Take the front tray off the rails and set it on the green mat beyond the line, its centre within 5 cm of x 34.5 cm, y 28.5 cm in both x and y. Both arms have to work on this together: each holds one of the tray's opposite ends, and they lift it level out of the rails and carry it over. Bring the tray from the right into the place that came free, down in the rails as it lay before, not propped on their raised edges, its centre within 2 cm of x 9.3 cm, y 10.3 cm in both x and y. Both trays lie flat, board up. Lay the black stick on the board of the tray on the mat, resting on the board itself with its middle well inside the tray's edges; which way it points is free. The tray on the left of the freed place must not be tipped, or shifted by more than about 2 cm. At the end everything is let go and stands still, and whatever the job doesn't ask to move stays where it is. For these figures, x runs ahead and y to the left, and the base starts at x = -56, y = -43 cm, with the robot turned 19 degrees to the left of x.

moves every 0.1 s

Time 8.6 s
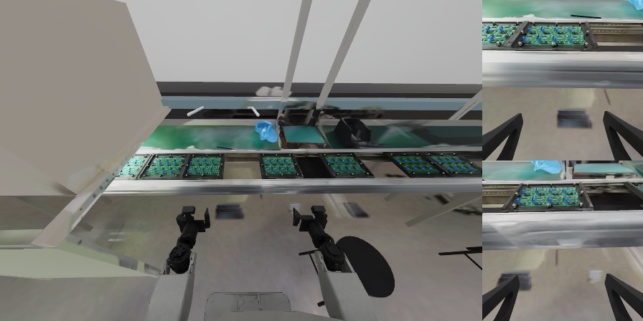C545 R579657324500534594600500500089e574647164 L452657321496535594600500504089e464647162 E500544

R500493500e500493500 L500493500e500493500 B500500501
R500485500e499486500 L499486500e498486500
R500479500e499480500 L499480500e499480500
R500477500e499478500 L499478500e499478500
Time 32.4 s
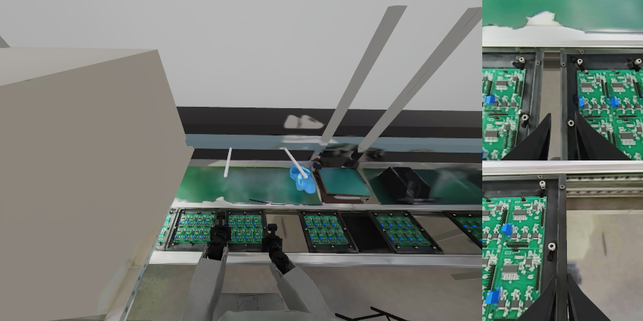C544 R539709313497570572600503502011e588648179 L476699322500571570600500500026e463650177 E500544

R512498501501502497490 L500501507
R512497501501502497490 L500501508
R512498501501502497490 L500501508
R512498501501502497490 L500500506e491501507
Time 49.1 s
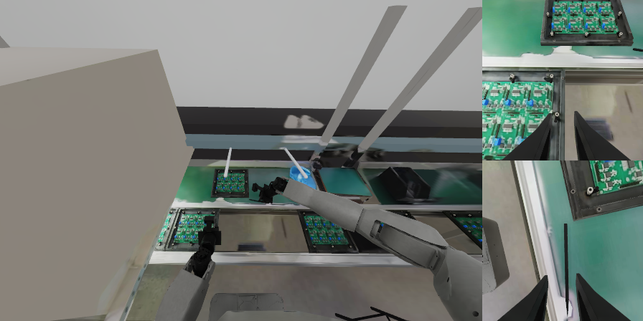C544 R531694361460590515522493597029e622612275 L466682316499558581600500500025e433643169 E500544

R501497501
R502499500
hold
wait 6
R500502500
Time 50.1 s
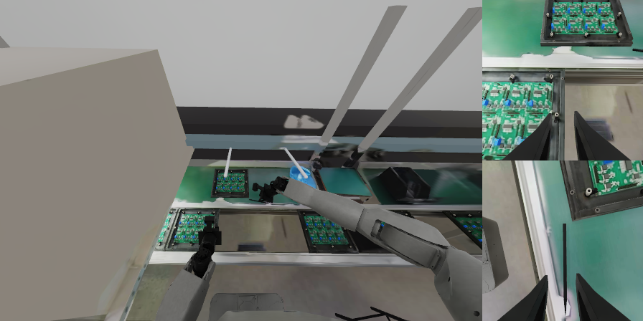C544 R531693361459590515521493598029e622612275 L466682316499558581600501500025e433643169 E500544

R501504501
R501506501500500499500
R500507501
R499507501
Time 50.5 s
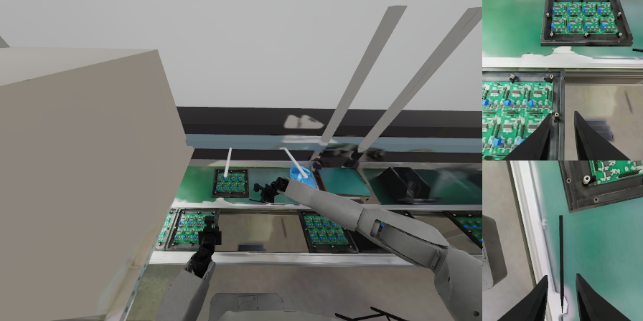C544 R534696362461591515521493597029e622612275 L466682316499558581600501500025e433643169 E500544

R498505500
R497505499
R498506500500500499500
R498507500
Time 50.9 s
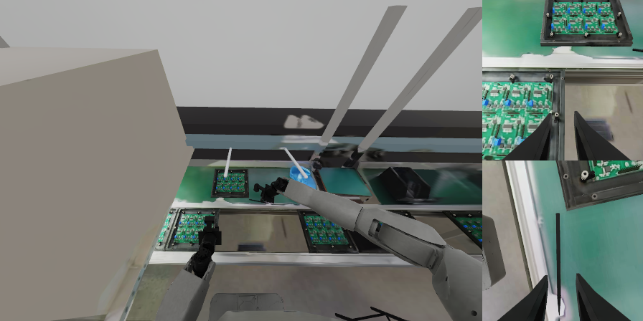C544 R534698363461591515521493597029e621612276 L466682316499558581600501500025e433643169 E500544

R497506499
R497505500
R498507500
R499508500
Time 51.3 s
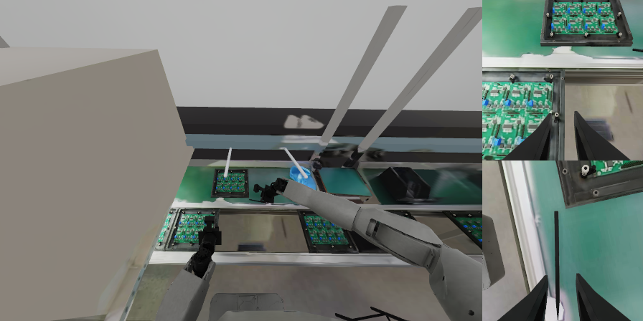C544 R534700363461591515521493597029e620613276 L466682316499558581600501500025e433643169 E500544

R498507499
R497506499
R496507499
R497507499
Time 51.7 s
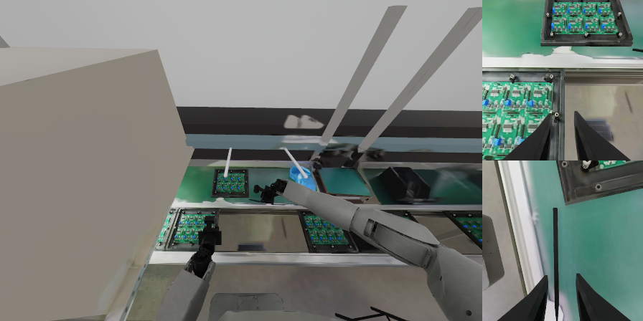C544 R534702363461591515521493597029e619614276 L466682316499558581600501500025e433643169 E500544

R497508499
R497508499
R497506499
R496505499
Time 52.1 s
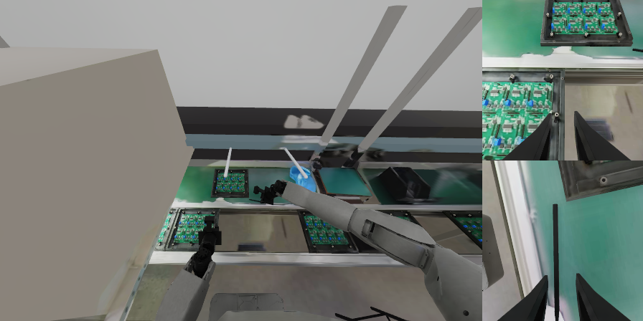C544 R534705364461591515521493598029e617615276 L466682316499558581600501500025e433643169 E500544

R496505499
R497505499
R497506499
R497506499
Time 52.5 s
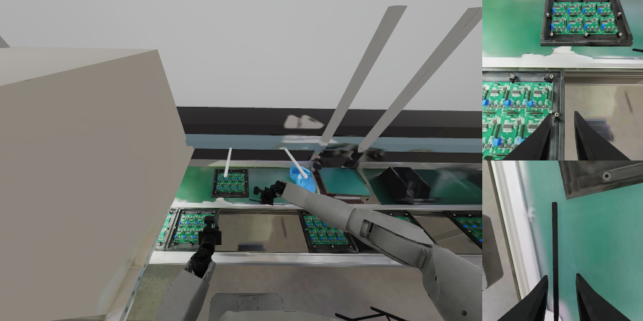C544 R534706364461591515521493598029e617615276 L466682316499558581600501500025e433643169 E500544

R497506499
R500500500
hold
hold
hold
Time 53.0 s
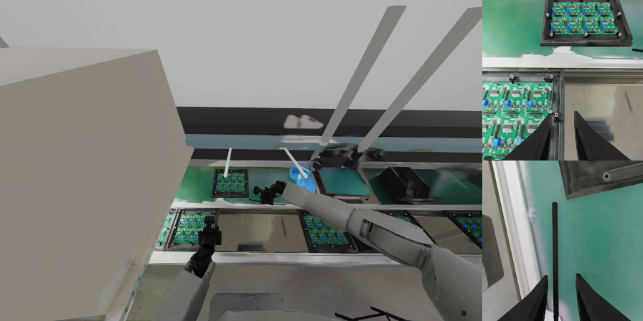C544 R534706364461591514521493598029e617615276 L466682316499558581600501500025e433643169 E500544

R499501500500500500470
R499501499500500500470
R500501501501500500483
R502501507503501499500
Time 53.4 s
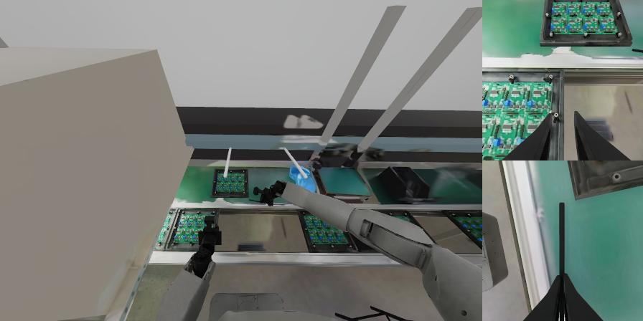C544 R534706362460591511519496598004e617615276 L466682316499558581600501500025e433643169 E500544

R502501507503501499500
R502501507503501499500
R503501506503501499496
R502501506503501499496
R503501507503501499496
R502501507503501499496
R502501507503501499496
R502501506503501499496
R503501506503501499496
R502501507503501499496
R502498507503502499496
R502495506503503499496
R501488506503504499496
R499483504502504500496
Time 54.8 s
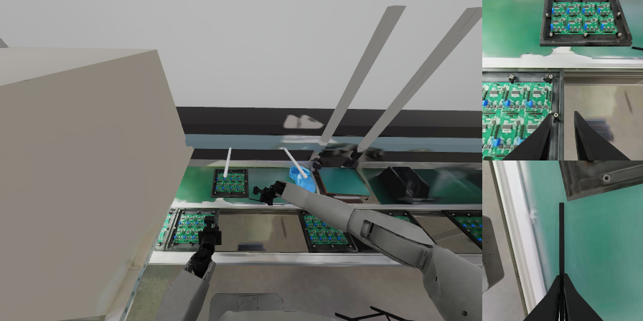C544 R533705363461591515522493597004e617615276 L466682316499558581600501500025e433643169 E500544

R493479505500506501496
R489480509500509501496
R482485516501512501496
R475490518501512502496
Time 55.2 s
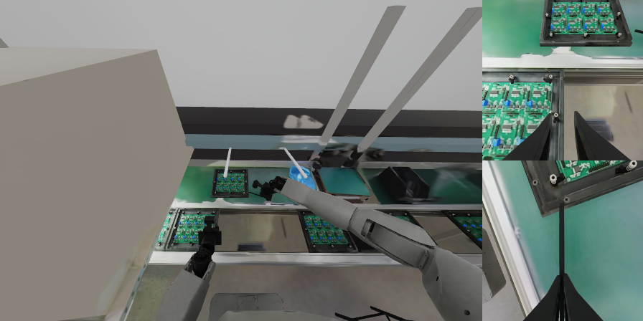C544 R532697370464590523536491593004e615616276 L466682316499558581600501500025e433643169 E500544

R465496519500513503496
R463499521499514503496
R464500523499514502496
R464499524500514502496
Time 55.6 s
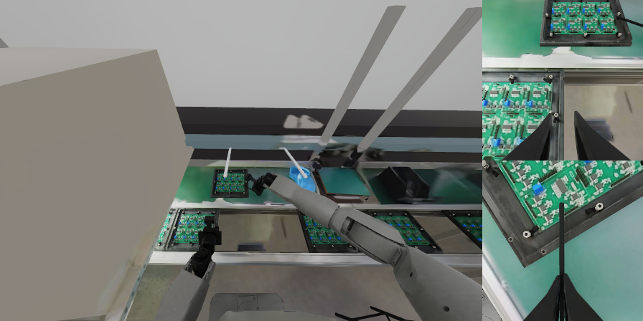C544 R520696380467589531554491584004e601621279 L466682316499558581600501500025e433643169 E500544

R463498524500515503496
R463499523500515503496
R462501522500514503496
R462500522499514503496
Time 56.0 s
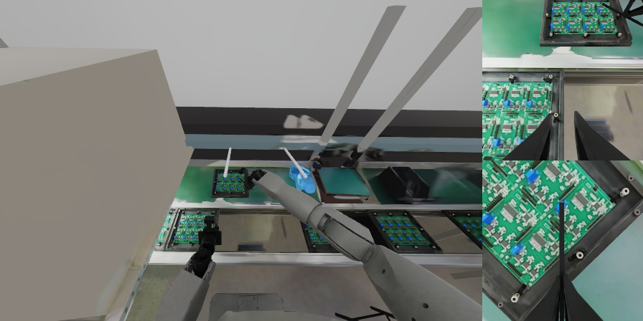C544 R509696391472588540571491570004e583625281 L466682316499558581600501500025e433643169 E500544

R464499520499513503496
R466498519500512502496
R473498514500509502496
R478497511499507502496e472490509
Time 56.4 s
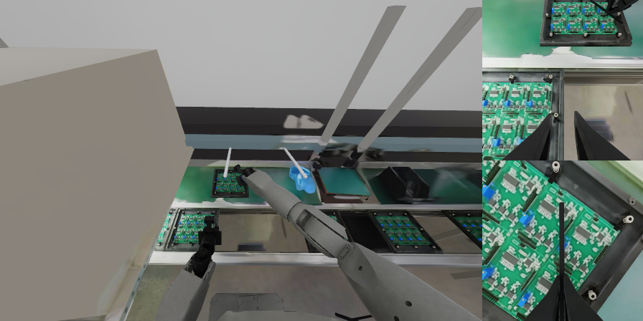C544 R499697397477588543581493558004e566624284 L466682316499558581600501500025e433643169 E500544

R485496507500503502496e486491508
R495494508
R500497504
hold
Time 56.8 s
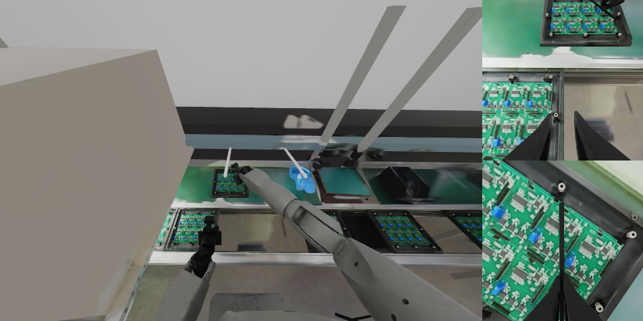C544 R496696400477587544582493556004e563622286 L466682316499558581600501500025e433643169 E500544

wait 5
R499499498
R498500497499501501496
R498503494499500502496
R496504492
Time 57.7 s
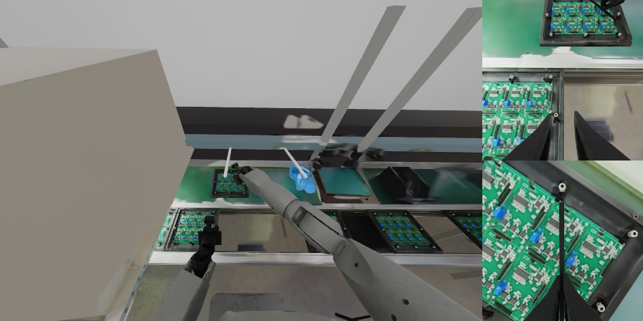C544 R495696399476587543583495556004e563623285 L466682316499558581600501500025e433643169 E500544

R497504493
R500506496
R501507498499500501496e503496504
R500505499e503495505
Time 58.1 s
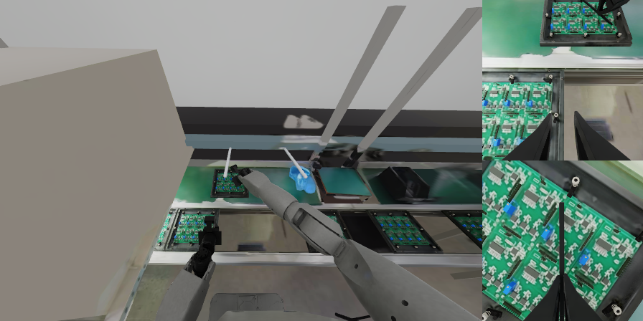C544 R493699396474587542582498557004e563623284 L466682316499558581600501500025e433643169 E500544

R503506500
R504503504
R502502503
hold
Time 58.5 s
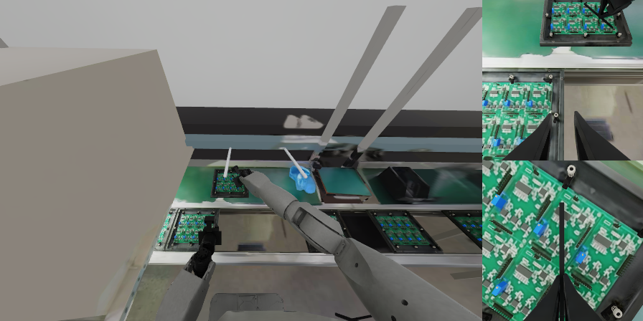C544 R495700397474587542583498556004e564623285 L466682316499558581600501500025e433643169 E500544

R501501501
hold
hold
hold
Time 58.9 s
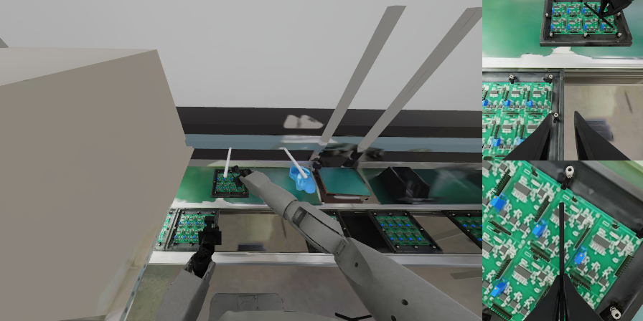C544 R495700397474587542583498556004e563623285 L466682316499558581600501500025e433643169 E500544

hold
R501500500500500499514
R501500500500500499510
R500500499500500499508
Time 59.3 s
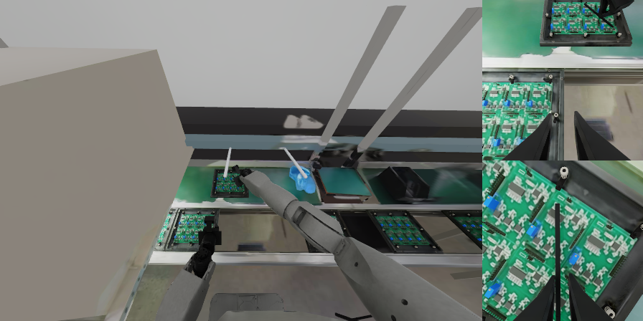C544 R496700398475587543583496556014e563622285 L466682316499558581600501500025e433643169 E500544

R498499498
R497499499
R498499499
R498496498
R500493498
R506489493500501501500
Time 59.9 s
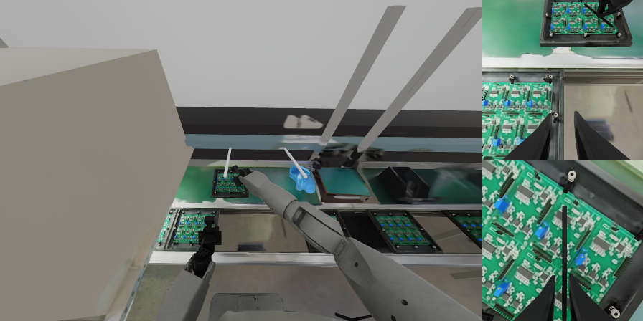C544 R494698397474587543582496557014e565624284 L466682316499558581600501500025e433643169 E500544

R512487488501503501500
R525488478502507501500
R534491469502509501500
R539496456502510503500e550529456
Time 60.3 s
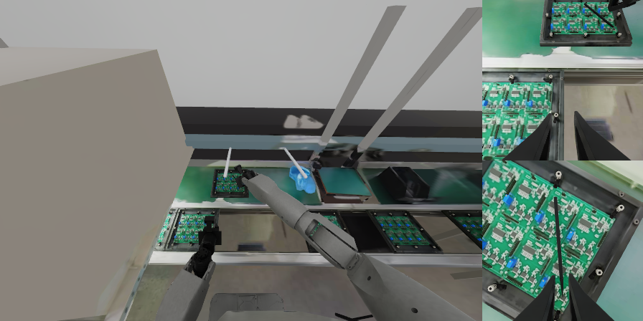C544 R501691389477584549588496548014e576631275 L466682316499558581600501500025e433643169 E500544

R541499450502511503500e550528449
R544498449503512503500
R546495449504514503500e542524439
R545493444505515504500e543520436
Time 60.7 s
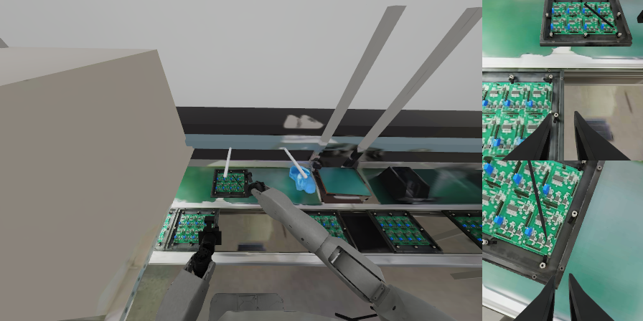C544 R515689373482581556594498534014e590640257 L466682316499558581600501500025e433643169 E500544

R546493440505515504500e544516433
R552498440504514504500e545511432
R555497442504513505500e545506431
R558498443503512507507e547500431
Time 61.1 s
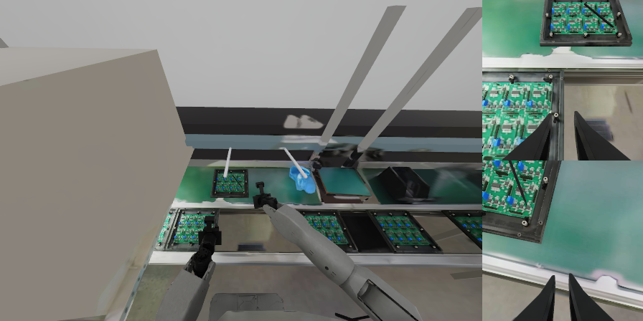C544 R529688356486577562598502520015e603644237 L466682316499558581600501500025e433643169 E500544

R560500443503511508507e548494430
R562503444503510508510e550488429
R565505443502509509507e551482428
R566505443502509510510e552475428
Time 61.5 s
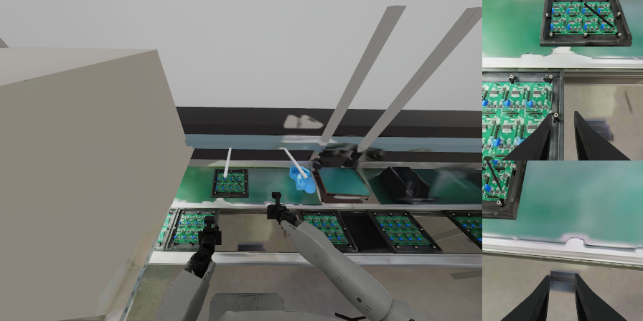C544 R546688342485573566599511509027e617642218 L466682316499558581600501500025e433643169 E500544

R564505445502508509507e549471431
R551503456502506507500e539474446
R553504458501505506506e539470449
R538503470501503504506e528477465
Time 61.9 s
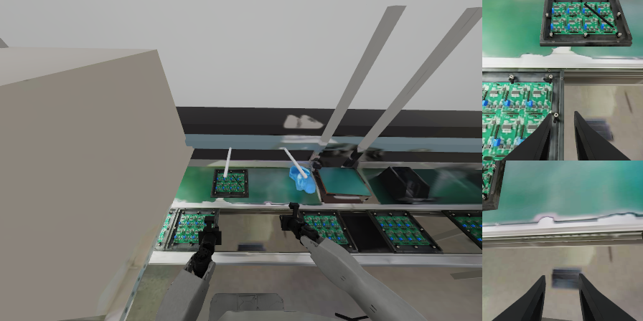C544 R562689329484570569598520503036e628635201 L466682316499558581600501500025e433643169 E500544

R541504472501503503500e527474468
R527502481500502502500
R535502484500502502506
R546502484500502502506
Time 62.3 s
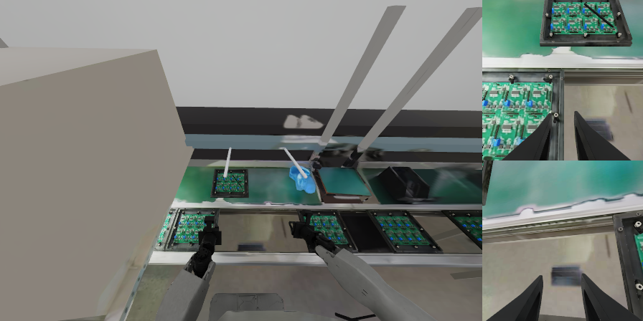C544 R574690322482568571597526500041e637627192 L466682316499558581600501500025e433643169 E500544

R561503485500502500508
R566506486499500498505
R564506489499500499508e525467487
R564506490499500499506e520470487
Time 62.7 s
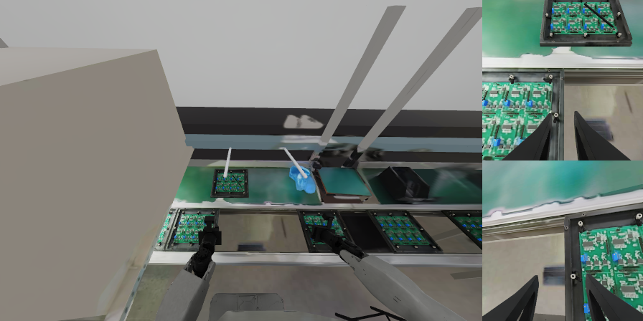C544 R599690319482568571597526500050e648614187 L466682316499558581600501500025e433643169 E500544

R563507490499500499508
R561508489499500499505
R562507489499500498507
R565504492500501498505
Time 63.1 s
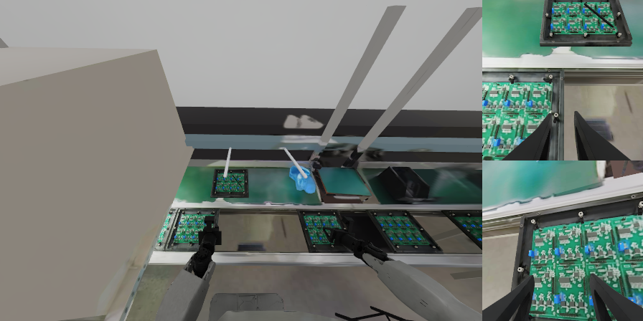C544 R622693316482568571597526499059e654604184 L466682316499558581600501500025e433643169 E500544

R562503492500500499508e510480496
R560505491499500499505e507485496
R552505492499500499506
R543504493
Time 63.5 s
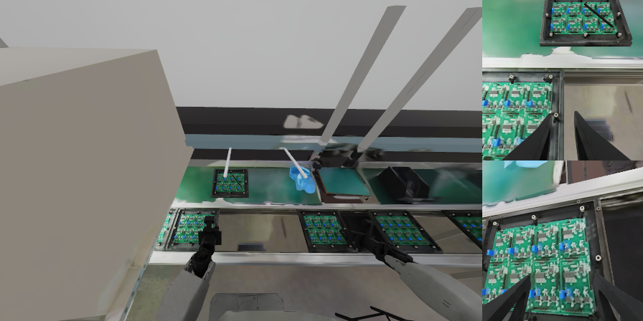C544 R644695313483568571597526499067e657599183 L466682316499558581600501500025e433643169 E500544

R529501496
R520498500
R509497502
R504496503
